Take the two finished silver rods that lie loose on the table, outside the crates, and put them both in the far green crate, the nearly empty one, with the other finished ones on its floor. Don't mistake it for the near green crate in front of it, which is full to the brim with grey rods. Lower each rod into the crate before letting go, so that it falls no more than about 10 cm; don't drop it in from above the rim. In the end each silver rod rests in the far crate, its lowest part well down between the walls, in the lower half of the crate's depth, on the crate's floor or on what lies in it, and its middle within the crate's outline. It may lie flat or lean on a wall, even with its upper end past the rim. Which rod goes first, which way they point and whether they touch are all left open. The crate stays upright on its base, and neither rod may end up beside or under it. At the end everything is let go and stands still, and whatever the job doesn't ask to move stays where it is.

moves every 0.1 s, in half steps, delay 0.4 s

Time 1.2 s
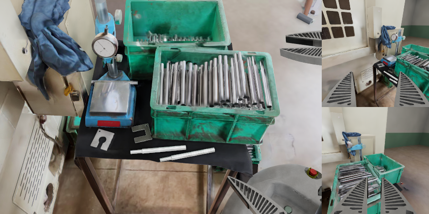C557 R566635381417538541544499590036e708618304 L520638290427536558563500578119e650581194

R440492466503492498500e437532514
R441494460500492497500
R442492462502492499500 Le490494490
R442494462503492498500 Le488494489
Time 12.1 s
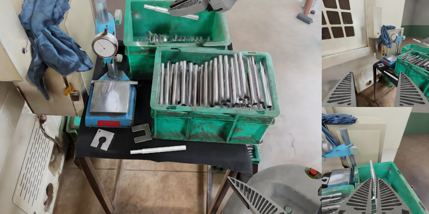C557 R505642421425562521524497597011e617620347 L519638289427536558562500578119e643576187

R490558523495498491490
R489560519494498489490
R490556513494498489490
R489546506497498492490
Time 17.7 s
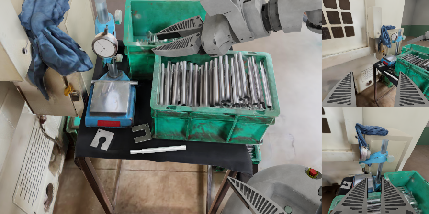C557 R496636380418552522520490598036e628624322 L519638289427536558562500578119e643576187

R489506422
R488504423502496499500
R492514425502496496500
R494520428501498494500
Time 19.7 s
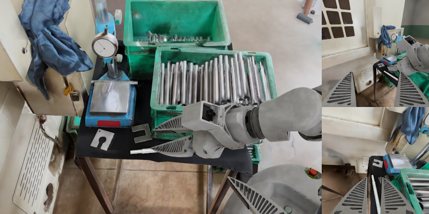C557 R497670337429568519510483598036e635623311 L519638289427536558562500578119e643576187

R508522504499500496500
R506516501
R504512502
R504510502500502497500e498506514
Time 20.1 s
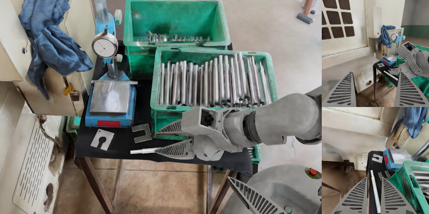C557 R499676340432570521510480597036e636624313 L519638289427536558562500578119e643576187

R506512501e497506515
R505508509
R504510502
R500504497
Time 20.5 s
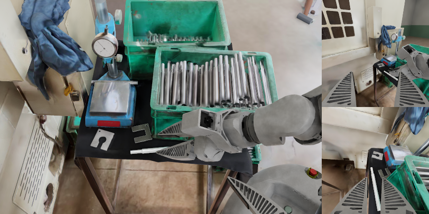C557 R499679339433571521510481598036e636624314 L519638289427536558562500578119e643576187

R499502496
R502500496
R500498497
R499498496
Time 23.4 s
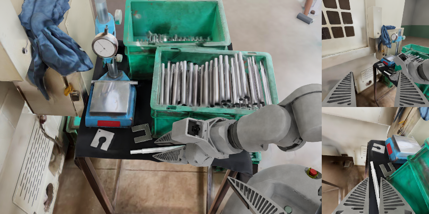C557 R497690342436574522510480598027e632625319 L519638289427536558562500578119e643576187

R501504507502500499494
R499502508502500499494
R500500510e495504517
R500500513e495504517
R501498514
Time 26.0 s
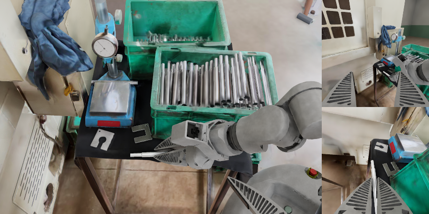C557 R497692340436575519508482598011e631626322 L519638289427536558562500578119e643576187

R500476523504504502490
R499468506501500504490
R498446494500498510490e517514515
R500430484501496514490e527520514
R502456493503498510490
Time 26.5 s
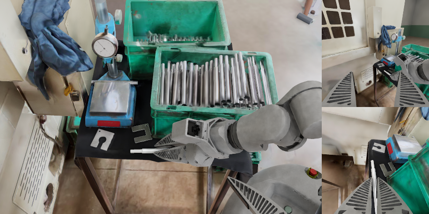C557 R497689343436574522510479597011e632626323 L519638289427536558562500578119e643576187

R505490496
R503502498
hold
hold
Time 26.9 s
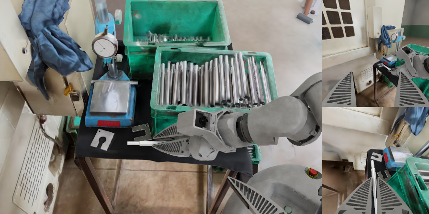C557 R496678341430568522510479597011e634628324 L519638289427536558562500578119e643576187

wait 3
R486454488498498507490
R471408477495498517490
R462384474496498521490
R464382480497498522490
R468380505497500522490
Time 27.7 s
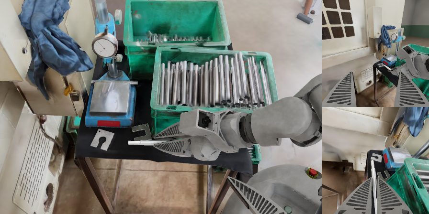C557 R496676341429567521510480597011e635628324 L519638289427536558562500578119e643576187

R473382524496500521490
R483402556495502517490e481500543
R494422579496504511490e481504556
R504450592499506506490
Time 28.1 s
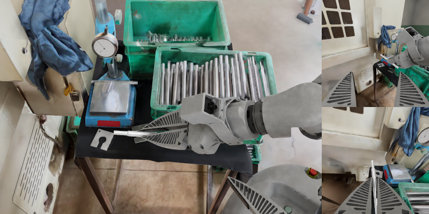C557 R489653337419556519511484598011e633628325 L519638289427536558562500578119e643576187

R508470581498504504490
R510484571
R512490573498502501490
R513494574498504501490
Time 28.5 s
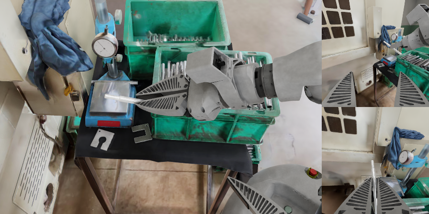C557 R488637350415550519515488598011e631628332 L519638289427536558562500578119e643576187

R514496573
R514496573499502498490
R514496576498504497490
R514494573
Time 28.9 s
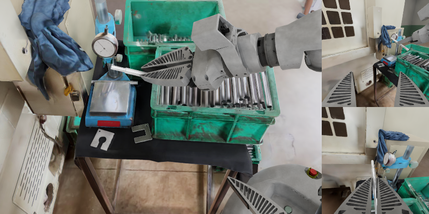C557 R491635364415549520517490598011e631629340 L519638289427536558562500578119e643576187

R514494573497502500490e505498555
R515494577
R515494580500504500490
R512496577499504498490
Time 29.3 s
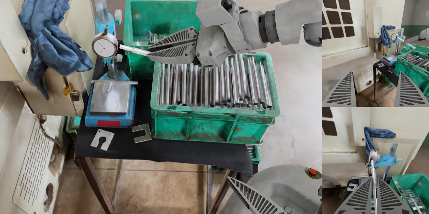C557 R494635378416551520519492598011e631629348 L519638289427536558562500578119e643576187

R511496575497504500490
R513496574
R513504574498504497490
R511510575496504495490
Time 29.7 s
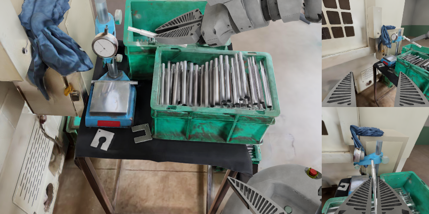C557 R497635393417552521520493598011e632629357 L519638289427536558562500578119e643576187

R512512573496504495490e510484558
R511522568496504495490e512482560
R511530578497504492490
R509534569495502491490
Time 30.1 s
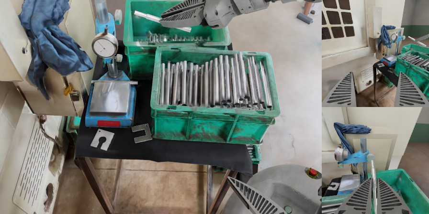C557 R500638407419554522522495597011e634627366 L519638289427536558562500578119e643576187

R506540556494502489490
R502550544494502487490
R499554534494500487490
R497556528494500487490
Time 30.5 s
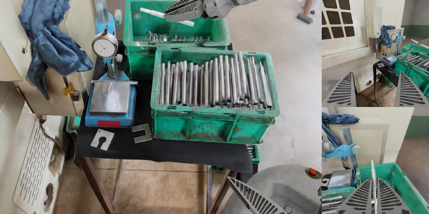C557 R502645419423560520523497597011e634623375 L519638289427536558562500578119e643576187

R496560521494500487490
R495554517496500488490e483474524
R494530515498500491490e489478521
R496518518498502494490
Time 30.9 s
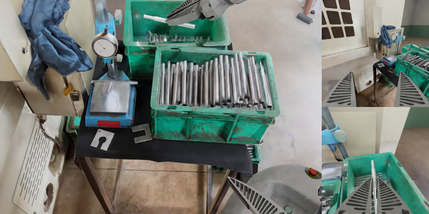C557 R503659425430569518523499597011e632619380 L519638289427536558562500578119e643576187

R493520508498500494490
R492524499
R490516503498500497490
R492512503e490484510
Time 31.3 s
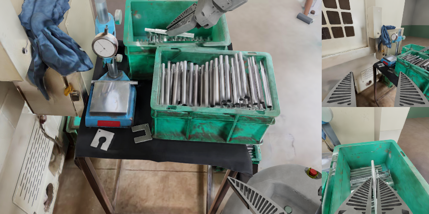C557 R504668428435575516523499597011e630616383 L519638289427536558562500578119e643576187

R492506503500500497490e493486513
R496502511
R495500507499500498490
R494504502
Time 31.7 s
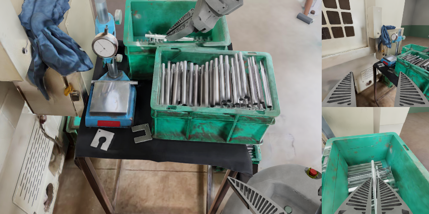C557 R503674426438577514522500597011e628614384 L520638289427536558562500578119e643576187

R493504501
R493504501499500498490
R496500501
R494492502500500500526
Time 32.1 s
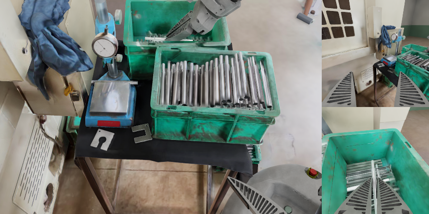C557 R503677428440579514522500597011e627612385 L520638289427536558562500578119e643576187

R496494501500500500526e503494510
R498496501500500500520e503494510
R497492510
R497492505
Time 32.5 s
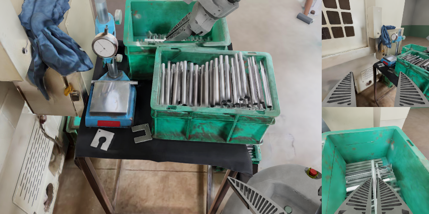C557 R503677427441579514522500597017e626612385 L520638289427536558562500578119e643576187

R495492504
R495492504
R495492504
R495494504
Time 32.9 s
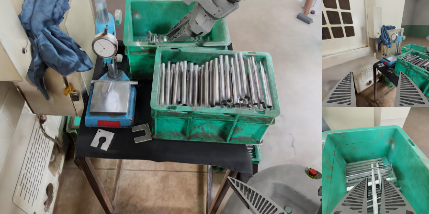C557 R503678427441580513522500598036e626611386 L520638289427536558562500578119e643576187

R495494504
R498496501
R497496500
R497496500
R497496500
R497496500
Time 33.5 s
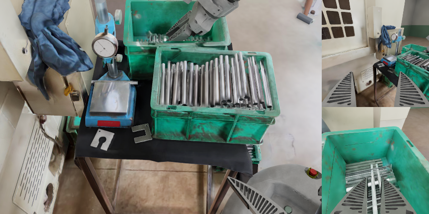C557 R503677428441579514522500597036e626611386 L520638289427536558562500578119e643576187

R497496500
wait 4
R503450500503500513540
R507402499504500525540
R529398498505500526520
R540404496507500525500
R543424494507500522500
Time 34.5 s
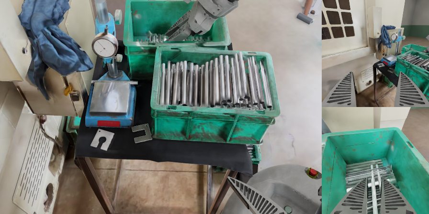C557 R501671428437576514522500597055e629612387 L520638289427536558562500578119e643576187

R542442492505500519500
R526476495503498510500e550510509
R512502496e524500511
R505506503
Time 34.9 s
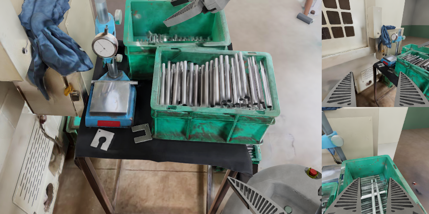C557 R506648428423561518523500597075e641618388 L520638289427536558562500578119e643576187

R502504499
R500504497
R502504496
R502504496
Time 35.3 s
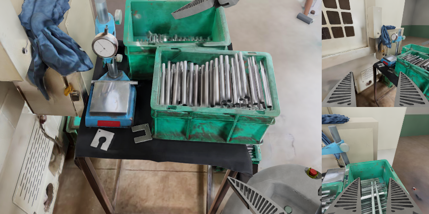C557 R509645428420558518522500597075e648620389 L520638289427536558562500578119e643576187

R502504496
R500504497
R500504497
R500504497
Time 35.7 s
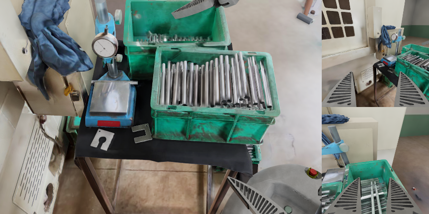C557 R509644428420557518522500597075e648620389 L520638289427536558562500578119e643576187

R500504497
R500504497
hold
hold
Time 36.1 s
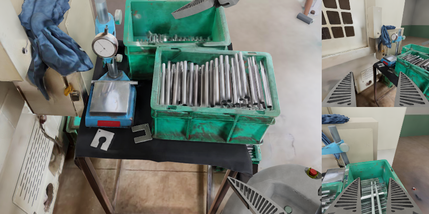C557 R509644428420557518522500598075e648620389 L520638289427536558562500578119e643576187

hold
hold
hold
hold
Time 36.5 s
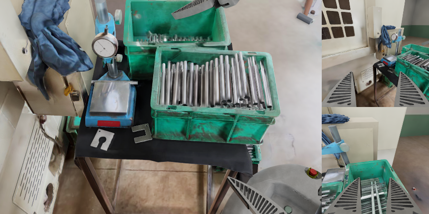C557 R509645427420558518522500598075e648620389 L520638289427536558562500578119e643576187

done
